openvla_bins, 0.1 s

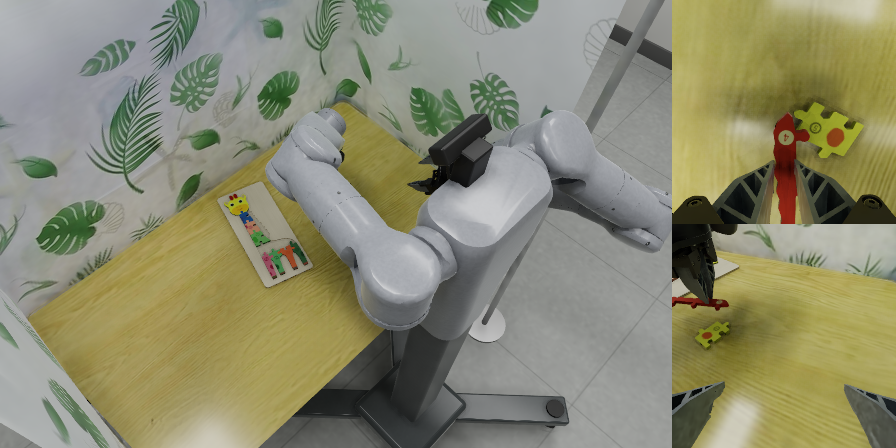R 211 -132 1448, -74 2 68, 44 -74 50, 78. L -28 -64 1482, 1 56 83, 84 44 -31, 13. Camera 1245, 0 -56 -83

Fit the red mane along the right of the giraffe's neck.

128 128 128 128 128 128 255 126 129 127 127 132 134 0
